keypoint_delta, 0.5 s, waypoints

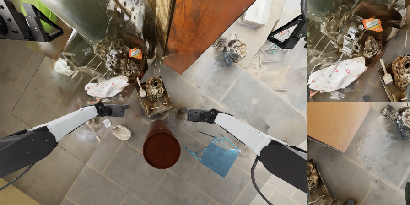R 374 246 175, 4 87 49, 100 -1 -5, 98. L -338 252 210, 3 88 47, 100 0 -7, 98. Camera 942, -2 100 -3, 100 2 0

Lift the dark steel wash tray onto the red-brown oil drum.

R482517477531504473417505507 L512528505436510484566513471
